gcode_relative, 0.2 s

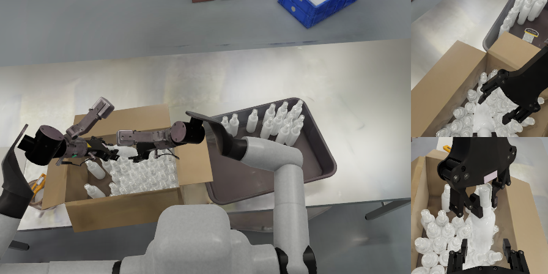R 390 197 283, 17 75 -64, 96 1 27, 55. L 377 255 320, 32 -37 -87, -76 -65 0, 22. Camera -39 -18 1206, 44 -3 -90, -8 -100 -1

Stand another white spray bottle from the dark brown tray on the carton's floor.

T1 G91 G1 X-2.6 Y-32.8 Z14.7 A-0.1 B-0.3 C-0.1 S56.5
T2 G91 G1 X-9.4 Y43.6 Z0.2 A1.1 B0.3 C2.2 S0.0
